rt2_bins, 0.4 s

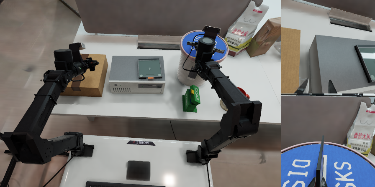R 495 -298 321, 93 -32 -15, -32 -95 0, 3. L 363 253 265, 81 -31 -50, -13 -92 36, 23. Camera -186 -9 864, 54 3 -84, 6 -100 1

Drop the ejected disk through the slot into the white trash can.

0 128 127 129 128 127 127 255 128 128 128 128 128 128 185
